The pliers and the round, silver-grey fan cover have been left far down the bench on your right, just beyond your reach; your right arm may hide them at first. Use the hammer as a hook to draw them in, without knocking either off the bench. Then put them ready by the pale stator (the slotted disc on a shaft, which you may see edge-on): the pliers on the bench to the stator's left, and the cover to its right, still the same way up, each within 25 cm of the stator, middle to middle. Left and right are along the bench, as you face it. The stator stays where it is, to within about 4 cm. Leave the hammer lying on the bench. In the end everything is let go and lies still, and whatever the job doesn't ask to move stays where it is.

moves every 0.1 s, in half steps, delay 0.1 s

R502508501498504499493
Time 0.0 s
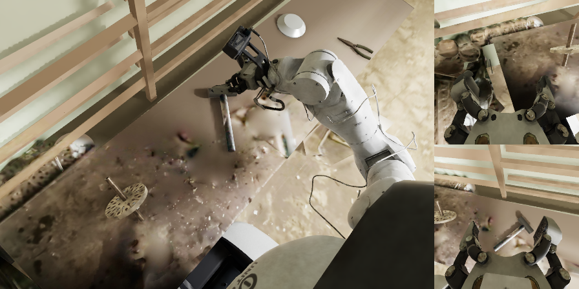C568 R524654360428558537548504588121e631653303 L427675218456555572585498553120e522666140

R505518504497510498493
R509538504494518495490
R512554504490524490493
R513562502488528489490
R513560502490530490493
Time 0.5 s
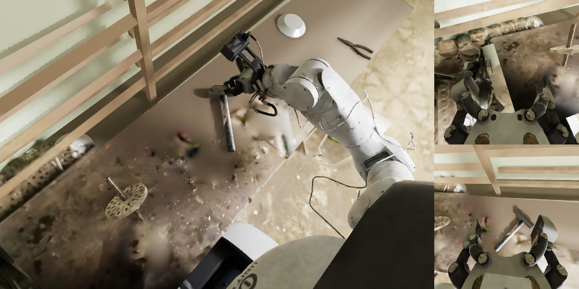C568 R527662362438564545562506578108e631653303 L427675218456555572585498553120e522666140

R513560502489530492490e497494508
R510562503487528491493e495492514
R514562508488530489490
R514562508490530490493
R512560507490530490490
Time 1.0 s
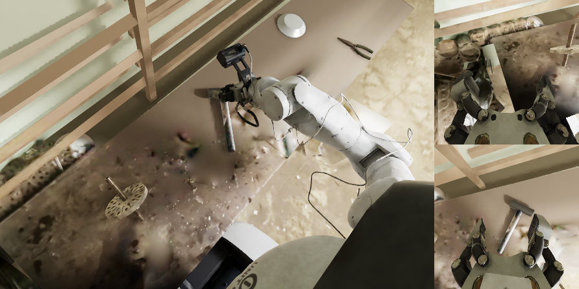C568 R531678364458573554583506556093e628653305 L427675218456555572585498553120e522666140

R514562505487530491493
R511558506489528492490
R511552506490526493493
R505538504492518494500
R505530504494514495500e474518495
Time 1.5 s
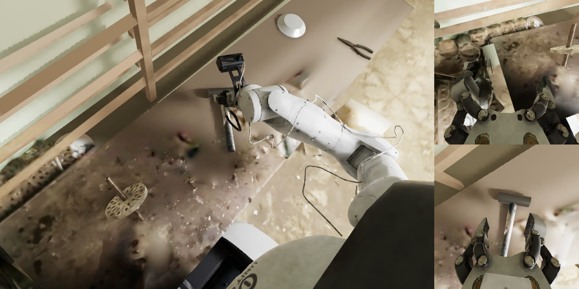C568 R535692366478581555595504532079e622656307 L427675218456555572585498553120e522666140

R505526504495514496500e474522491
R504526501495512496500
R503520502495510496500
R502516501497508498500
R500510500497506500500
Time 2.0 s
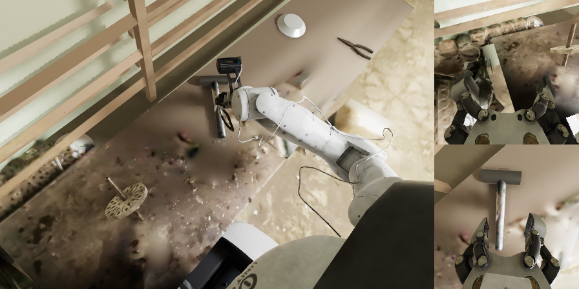C568 R537698367487583554598501522079e617660306 L427675218456555572585498553120e522666140

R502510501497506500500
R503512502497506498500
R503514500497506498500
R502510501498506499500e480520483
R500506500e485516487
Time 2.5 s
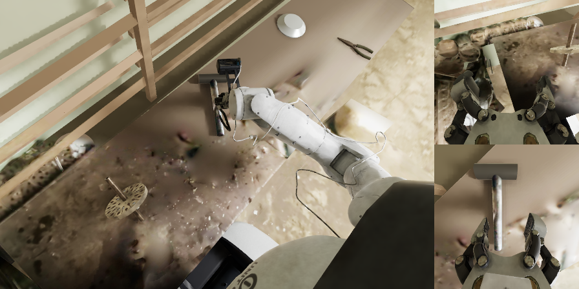C568 R537700367491584553599500517079e614662304 L427675218456555572585498553120e522666140

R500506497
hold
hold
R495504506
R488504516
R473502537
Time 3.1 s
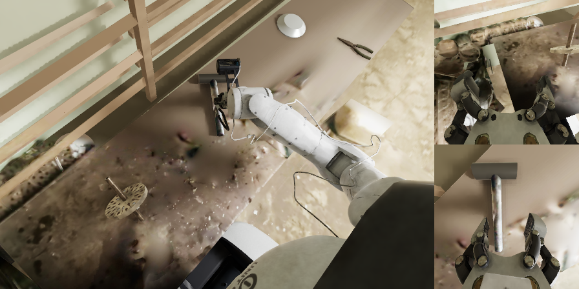C568 R537701368492585553599500516079e610664302 L427675218456555572585498553120e522666140

R462504552e430516501
R460510550500502500491e425518494
R464518543498504503491
R477528528499502502488
R491538513500502500493
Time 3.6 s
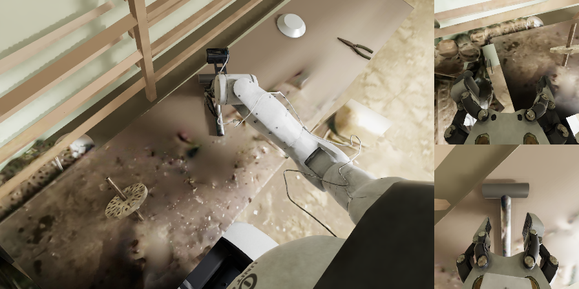C568 R529705379492585553599500515069e598667302 L427675218456555572585498553120e522666140

R496542502500502500493e477518473
R498540499e480520470
R499532494
R502520497
R501510498500500500460
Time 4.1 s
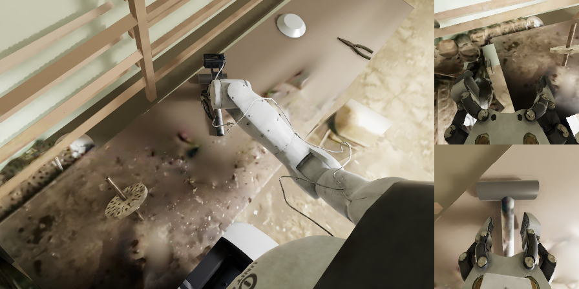C568 R528713380493584553599500514061e593670298 L427675218456555572585498553120e522666140

R500504500500500500460
R500502500497500500460
R500502500497500500471
R500502497500500500474e495504494
R500502497500500500474e496504492
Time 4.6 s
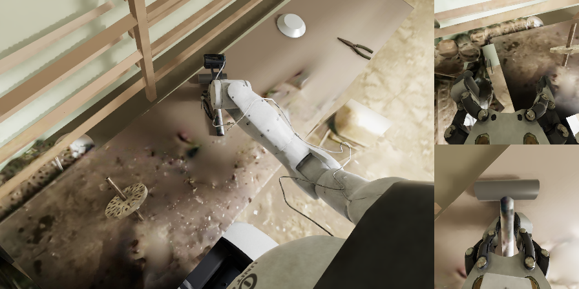C568 R528713380493585553599500514027e593670298 L427675218456555572585498553120e522666140

R500502497500500500474
R501494498
R501488498
R499472502
R498458506
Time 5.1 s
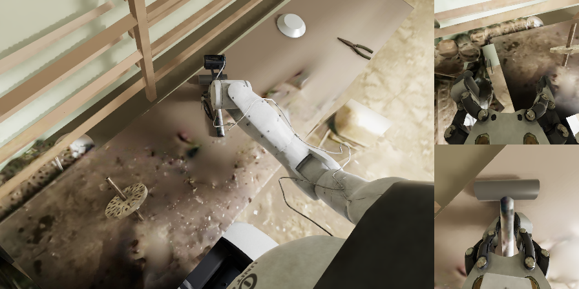C568 R529713379493586551599500514027e593670297 L427675218456555572585498553120e522666140

R497454510e486500499
R496460512e482504494
R492476507
R494482508
R498484509
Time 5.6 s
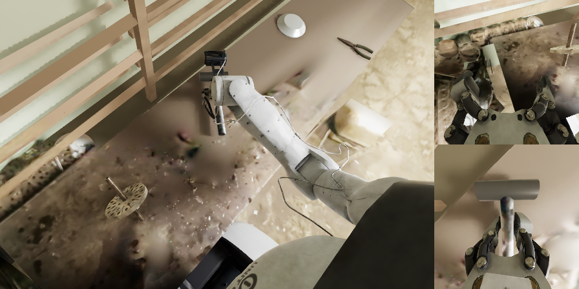C568 R529708379493586551599499514027e592670297 L427675218456555572585498553120e522666140

R498486509
R498486509
R498486509
R498490506
R498494503
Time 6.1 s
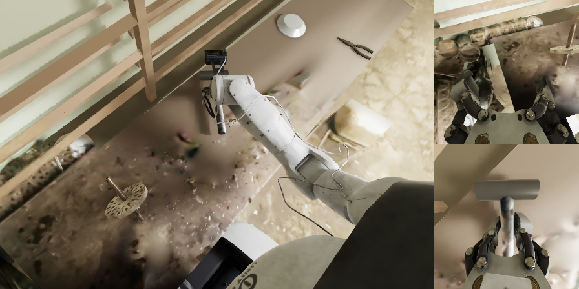C568 R528707379493585552599500514027e591670297 L427675218456555572585498553120e522666140

R499496502
hold
hold
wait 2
R516494502
R530490503
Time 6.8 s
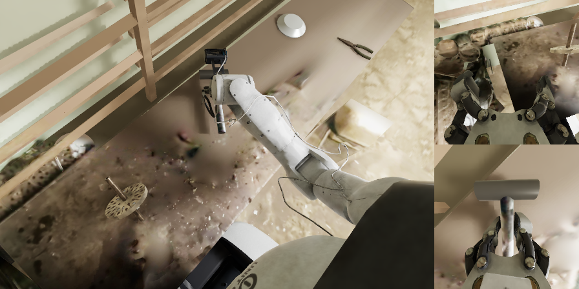C568 R528706380492585553599500514027e592670297 L427675218456555572585498553120e522666140

R556490502
R570492499
R573490502
R573496502498498499490
R574502500
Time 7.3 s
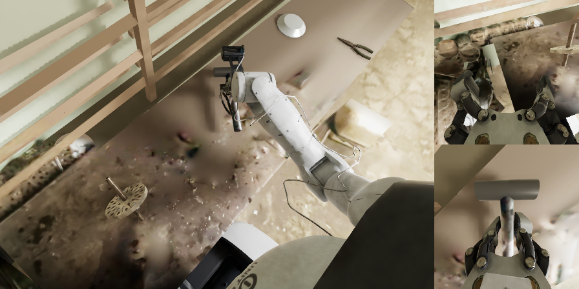C568 R542702381492584553599500515027e602670296 L427675218456555572585498553120e522666140

R580504502
R553502502
R553504502
R564504500e563482492
R580506502498500499490e574476490
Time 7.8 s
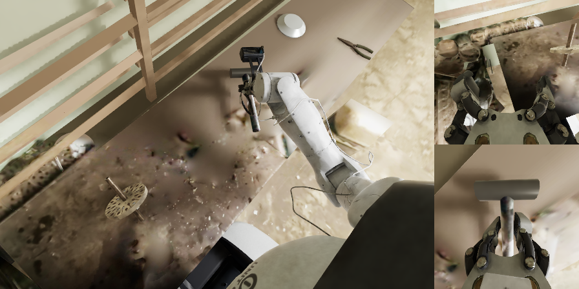C568 R557702381491585552599501516027e613670292 L427675218456555572585498553120e522666140

R558504503
R556504502
R564504500501498498490
R582504503e561476481
R556506499e553472492
